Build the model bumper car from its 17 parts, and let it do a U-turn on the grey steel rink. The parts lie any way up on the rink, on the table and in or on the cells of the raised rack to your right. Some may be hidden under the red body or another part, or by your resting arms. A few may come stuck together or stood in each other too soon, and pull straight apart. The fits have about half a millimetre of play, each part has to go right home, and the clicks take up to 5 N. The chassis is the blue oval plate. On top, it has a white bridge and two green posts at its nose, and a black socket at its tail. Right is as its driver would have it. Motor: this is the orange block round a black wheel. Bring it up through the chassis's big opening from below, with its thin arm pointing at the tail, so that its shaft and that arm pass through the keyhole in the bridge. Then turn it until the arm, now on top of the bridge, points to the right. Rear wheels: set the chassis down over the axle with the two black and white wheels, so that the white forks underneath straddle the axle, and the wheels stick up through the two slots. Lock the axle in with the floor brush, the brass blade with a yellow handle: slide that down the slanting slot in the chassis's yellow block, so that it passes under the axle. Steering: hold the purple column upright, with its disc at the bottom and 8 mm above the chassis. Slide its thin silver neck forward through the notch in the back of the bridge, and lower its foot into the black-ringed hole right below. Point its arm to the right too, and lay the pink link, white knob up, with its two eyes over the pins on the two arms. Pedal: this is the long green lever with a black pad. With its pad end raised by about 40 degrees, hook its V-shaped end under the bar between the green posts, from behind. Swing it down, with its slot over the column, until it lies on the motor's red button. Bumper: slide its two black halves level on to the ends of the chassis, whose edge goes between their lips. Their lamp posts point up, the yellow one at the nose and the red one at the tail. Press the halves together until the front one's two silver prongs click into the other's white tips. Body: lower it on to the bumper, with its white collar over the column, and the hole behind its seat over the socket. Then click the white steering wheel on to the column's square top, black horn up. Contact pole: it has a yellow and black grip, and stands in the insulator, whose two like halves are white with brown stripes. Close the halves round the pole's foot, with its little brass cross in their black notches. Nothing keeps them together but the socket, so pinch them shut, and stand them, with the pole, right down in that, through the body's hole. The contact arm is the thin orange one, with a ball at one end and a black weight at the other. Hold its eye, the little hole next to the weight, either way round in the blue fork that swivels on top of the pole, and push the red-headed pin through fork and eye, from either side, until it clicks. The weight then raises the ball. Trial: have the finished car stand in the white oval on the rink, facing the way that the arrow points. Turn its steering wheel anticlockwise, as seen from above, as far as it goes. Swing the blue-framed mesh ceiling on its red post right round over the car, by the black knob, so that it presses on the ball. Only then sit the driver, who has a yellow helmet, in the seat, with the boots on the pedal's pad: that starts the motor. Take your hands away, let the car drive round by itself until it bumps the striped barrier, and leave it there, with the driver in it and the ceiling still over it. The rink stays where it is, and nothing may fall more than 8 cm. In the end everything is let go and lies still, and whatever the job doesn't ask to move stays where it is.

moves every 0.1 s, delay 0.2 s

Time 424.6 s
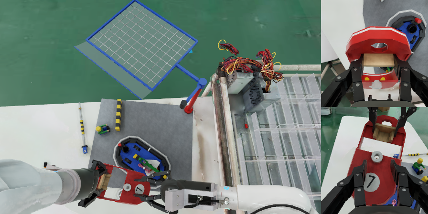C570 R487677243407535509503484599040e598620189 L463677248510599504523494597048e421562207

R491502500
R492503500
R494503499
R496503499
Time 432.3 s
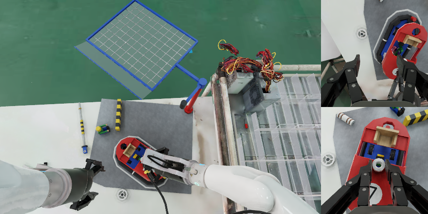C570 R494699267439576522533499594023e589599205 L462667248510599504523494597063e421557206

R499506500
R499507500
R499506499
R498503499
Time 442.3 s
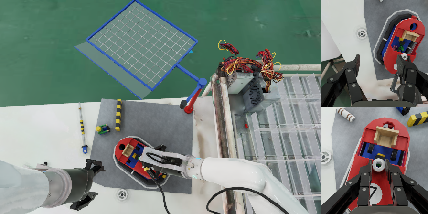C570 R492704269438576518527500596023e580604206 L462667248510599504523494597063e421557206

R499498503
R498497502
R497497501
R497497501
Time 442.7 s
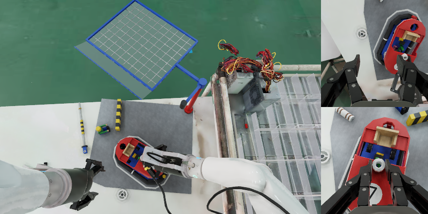C570 R493704269438576518527499596023e580604206 L462667248510599504523494597063e421557206

R498497502
R497497501
R497497501
R497493502500501501490
R497489503
R499489501500503500490
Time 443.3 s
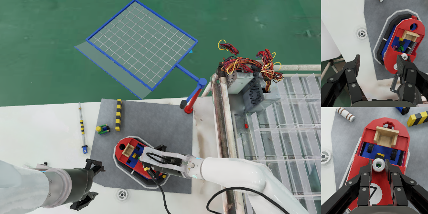C570 R492704268437576518527500596023e581604206 L462667248510599504523494597063e421557206

R501490500501504500490
R502493498501504500490
R504494499501505500490
R502497501501503500490
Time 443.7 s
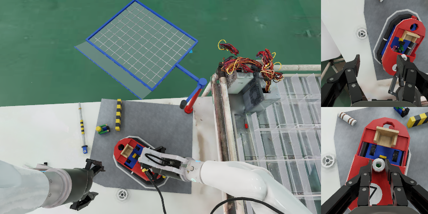C570 R492701267438576520532501595023e585601206 L462667248510599504523494597063e421557206

R501500503
R500500503
hold
R498499501
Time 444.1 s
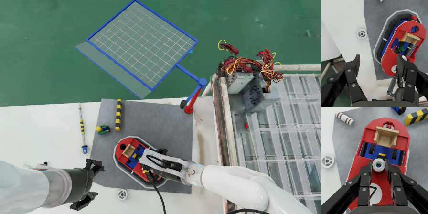C570 R493701267439576522535500594023e588600205 L462667248510599504523494597063e421557206

R499499502
R499498502
R498497501
R498497501
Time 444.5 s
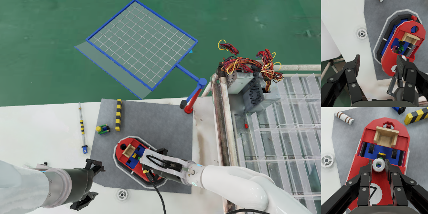C570 R493701267439576522535500594023e588600205 L462667248510599504523494597063e421557206

R498498501
R498498501
R498497501
R498497501
R497497501
R497497500
R498500500
R498502500501500501490
R499503501
R499503501
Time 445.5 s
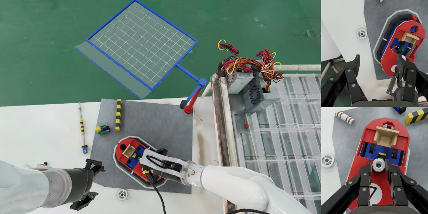C570 R493702267439576522534500594023e588601205 L462667248510599504523494597063e421557206

R499502503
R498502503
R497501502
R496501502
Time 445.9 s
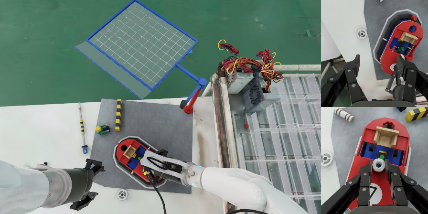C570 R493705266439576522534500594023e588603204 L462667248510599504523494597063e421557206

R496499502
R496497502
R497497501
R497497501
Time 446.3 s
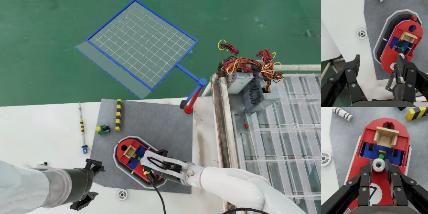C570 R493706267439576522534500594023e587604204 L462667248510599504523494597063e421557206

R497497501
R498497502
R498497502
R498497502
R498497501
R498497501
R499498501
R499498502
R499498502
R499498501
R498497500
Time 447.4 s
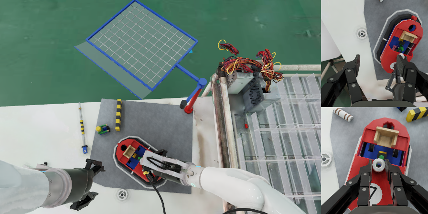C570 R493706267439576523535500594023e587604204 L462667248510599504523494597063e421557206

R498497501
R499498502
R499498501
R498498500
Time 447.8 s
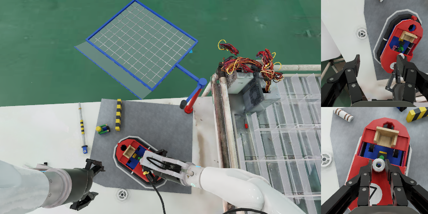C570 R493706267439576523535500594023e587604204 L462667248510599504523494597063e421557206

R498498501
R499498501
R498498501
R498498501
R499498501
R498497500
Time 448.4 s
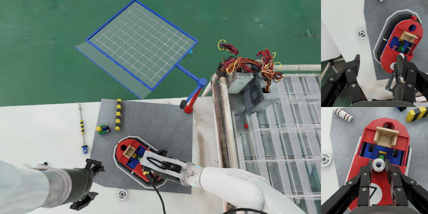C570 R493706267439576523535500594023e587604204 L462667248510599504523494597063e421557206

R498497500
R499498501
R499498502
R500499502501499501490
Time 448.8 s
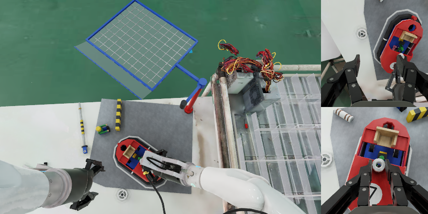C570 R493705266439576523535500594023e587604204 L462667248510599504523494597063e421557206

R500500502
R500502500
R499503500500500501490
R499505500
R500506499
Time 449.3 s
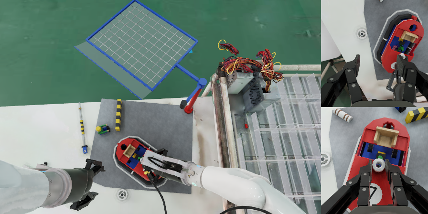C570 R493706267438575523533499594023e587605203 L462667248510599504523494597063e421557206

R500504498
R500502498
hold
hold
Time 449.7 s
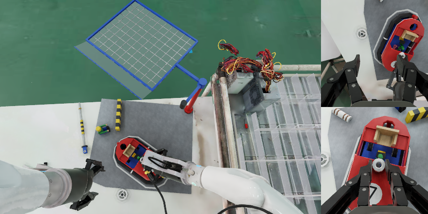C570 R493707268438575523534499594023e587606203 L462667248510599504523494597063e421557206

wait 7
R500498499
R500495499499500499490
R501493501499500498490
R500492502499499497490
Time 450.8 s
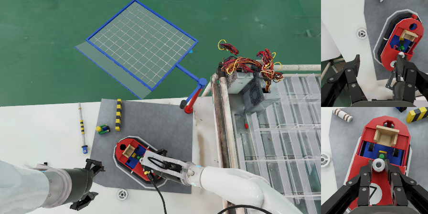C570 R492707267438575522534500594023e586605204 L462667248510599504523494597063e421557206

R498492503499499497490
R498493504499500497490
R499496503
R499499503
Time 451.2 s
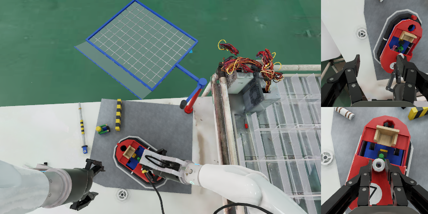C570 R493706266441579520534502594023e584602206 L462667248510599504523494597063e421557206

R500499503
R499498503
R499497503
R499497503
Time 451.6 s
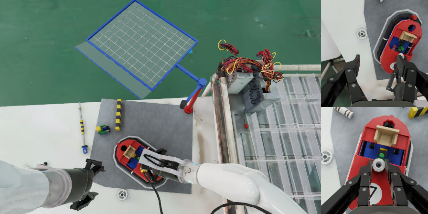C570 R493706266442579520533501594023e583601206 L462667248510599504523494597063e421557206

R499497503
R499497503
R499497503
R499498503
R499498502
R499498501
R499498501
R500498502
R500498502
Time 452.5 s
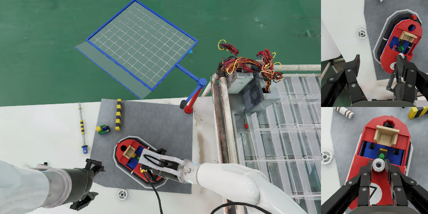C570 R493706266442579520533501594023e583601206 L462667248510599504523494597063e421557206

R500498502
R499498502
R499498502
R499499502
R500499502
R499498503500499499490
R498497503
R496497503500499499490
R496498503
R496499503
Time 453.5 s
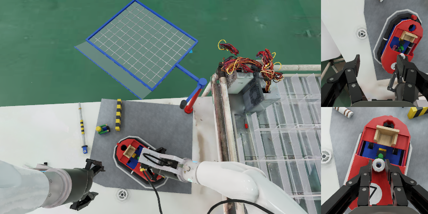C570 R493706267443580519533501595023e581601207 L462667248510599504523494597063e421557206

R498500502
R498501501
R499502500501500501490
R499503501
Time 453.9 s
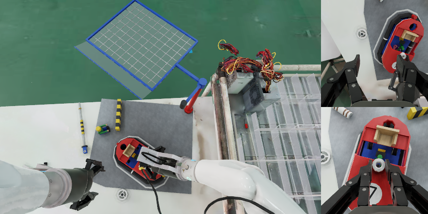C570 R492706268443580519532501595023e580601207 L462667248510599504523494597063e421557206

R500504502
R500502502
hold
R499499502
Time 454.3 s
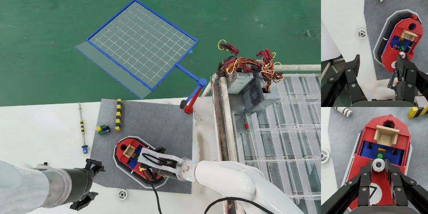C570 R492707268443580519532500595023e580602207 L462667248510599504523494597063e421557206

R499499502
R499499501
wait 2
R501499502
R501499502
hold
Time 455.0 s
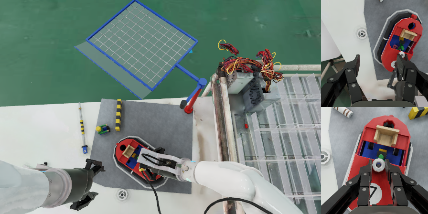C570 R492707268442579519532500595023e580603207 L462667248510599504523494597063e421557206

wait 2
R500502501501500501490
R501504500501500502490
R502505499
R502505500
R501504500
R501505499
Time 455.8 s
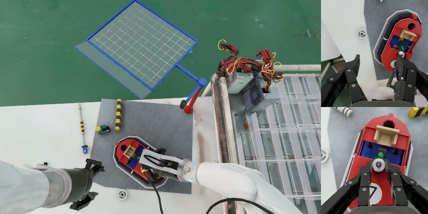C570 R493709268441578520532500595023e581605206 L462667248510599504523494597063e421557206

R501506499
R501506500
R501504499
R500502499
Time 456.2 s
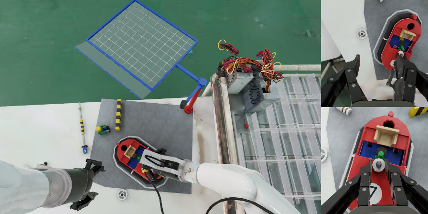C570 R493711267441578520532500595023e581606205 L462667248510599504523494597063e421557206

hold
hold
R500501500500500500514
R500501500500500500512
R500501499500500500510
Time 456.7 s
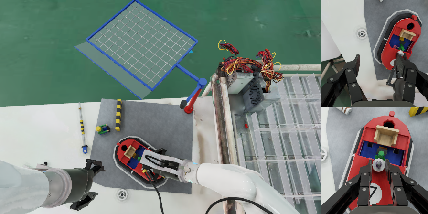C570 R493711267441578520532500595023e581606205 L462667248510599504523494597063e421557206

hold
R501501499
R502502499
R501502498
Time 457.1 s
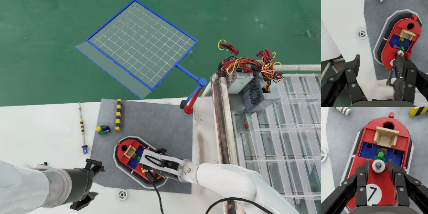C570 R493711268441578521532499595033e581606205 L462667248510599504523494597063e421557206

R503497497 L501514495500496498500
R506493496 L503528491500492495500
R509492498 L500534489499491495500
R512490497 L500533491499491495500
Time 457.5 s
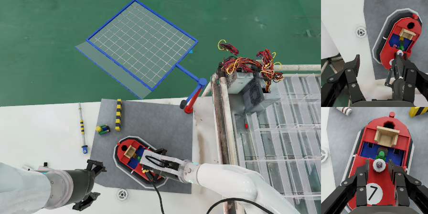C570 R493709267440578520532500595033e583605205 L464672246513599504518494598063e418559205

R514486496 L502534491500491495500
R515485497 L501534490500492496500
R513488499498504502508 L502533490499492496500
R511492500495507504508 L503534490498491495500
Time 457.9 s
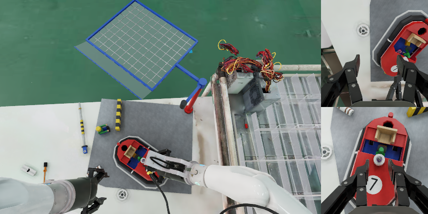C570 R498704266440578521533500595033e589602204 L464686242519598505504494600063e410568202

R509493502494508505505 L501533490498492495500
R507493501494508506514 L501533489497492495500
R508493500494508506513 L502534490497491494500
R508494500494508505509 L501533490497491495500
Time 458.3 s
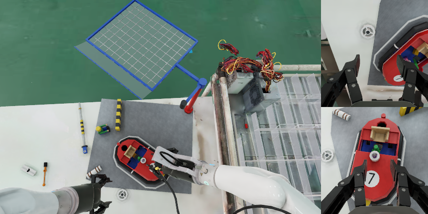C570 R501700267437575522542508590043e593601202 L466699238525597505492497600063e406577200

R507493500493508506516 L500533490498491496500
R507493500493508506514 L502534491499491495500
R508493500494508506510 L501534490500491496500e489528485
R508491501493509507516 L502530493500493498500
